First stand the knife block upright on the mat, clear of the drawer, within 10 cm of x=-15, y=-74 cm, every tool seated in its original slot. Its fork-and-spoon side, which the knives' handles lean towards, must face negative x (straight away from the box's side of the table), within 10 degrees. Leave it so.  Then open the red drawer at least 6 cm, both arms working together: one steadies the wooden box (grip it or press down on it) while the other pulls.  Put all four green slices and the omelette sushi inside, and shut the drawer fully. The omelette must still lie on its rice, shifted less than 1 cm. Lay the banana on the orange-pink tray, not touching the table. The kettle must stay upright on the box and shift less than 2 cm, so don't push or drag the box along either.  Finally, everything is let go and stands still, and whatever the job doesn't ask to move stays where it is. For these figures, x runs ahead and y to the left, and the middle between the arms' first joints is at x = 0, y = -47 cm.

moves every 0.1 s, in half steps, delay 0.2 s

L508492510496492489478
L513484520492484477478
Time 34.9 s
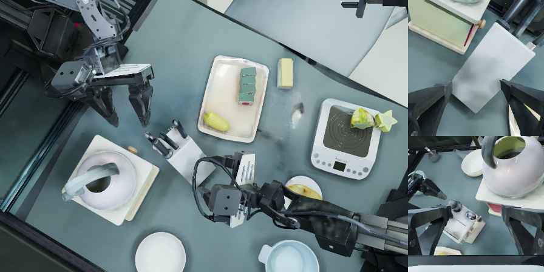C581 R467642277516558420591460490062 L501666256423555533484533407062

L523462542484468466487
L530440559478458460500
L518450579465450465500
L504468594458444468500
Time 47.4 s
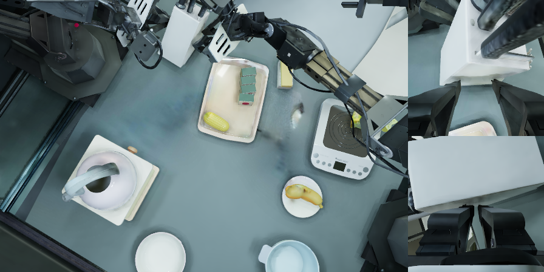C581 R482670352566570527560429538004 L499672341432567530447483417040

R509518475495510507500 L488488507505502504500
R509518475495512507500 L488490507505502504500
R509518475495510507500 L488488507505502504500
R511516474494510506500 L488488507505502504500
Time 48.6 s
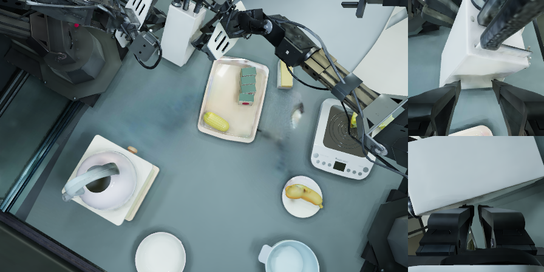C581 R480672354564571530560430539004 L497672343431567529448483416040

R482506505 L518504495
R479506512495494503500 L521488497
R476516511483482507540 L506478481502502499467
R474524507474472512540 L492474465500500496467
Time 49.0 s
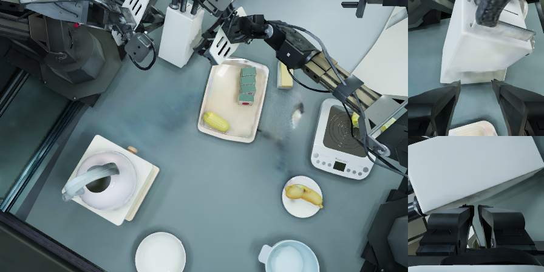C581 R478670354565570530561428534004 L499674340431567527449482416040

R466532496460460522532 L475464429498496492480
R462530489451452527513 L460462394499492489500
R463522466443450529500 L455456372499490489500
R464518447437448530500 L459458363500488488500
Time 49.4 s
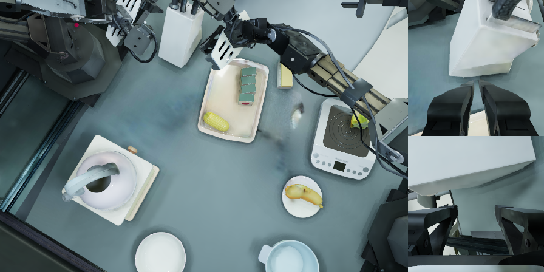C581 R471674355552580529556442560050 L498670331434571526448482417003

R477504424434448529500 L471460368500490488500
R486494412434450529500 L478464373502492487500
R496482404440448528500 L481466374503492489500
R503472405445444528500 L480468372505492488500
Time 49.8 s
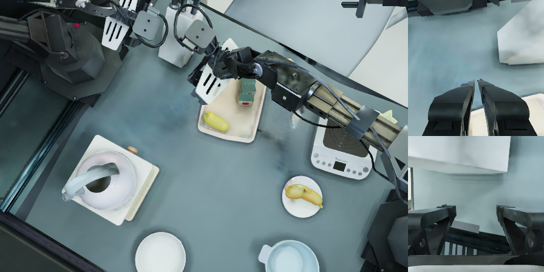C581 R465674344532594510535478591050 L493664307438576521451484414003

R509468404455442529500 L474470373507490492500
R513466406460438531500 L469474373507490492500
R514470401466438534500 L461476375511490494500
R516472396467438536500 L454476375511490496500
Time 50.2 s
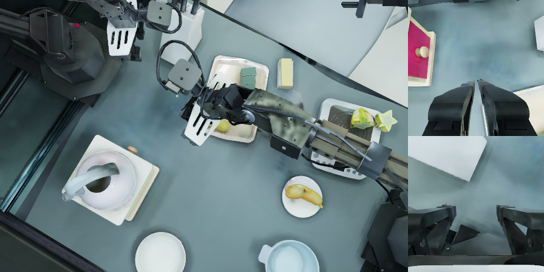C581 R464668329517598492495509599050 L488658285442579519454488412003

R515478385469440540500 L448476376513490499500
R511484378471440543500 L445478379514490501500
R504490370475440546500 L437476377515490506500
R502494367477440549500 L430472372516490509500
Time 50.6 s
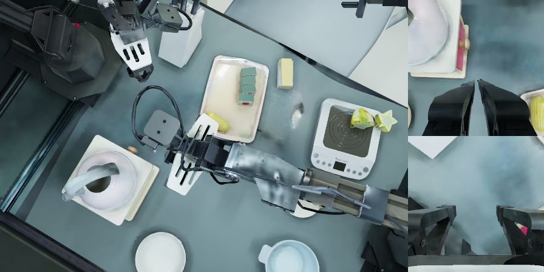C581 R465664313504598480455519587050 L482655265443580520458492410003

R495500366482446551500 L424484373517488511500
R488504370486448553500 L419498378518486513500
R483522386491464542500 L416516414512488509500
R482538405496478530500 L413524450509492509500
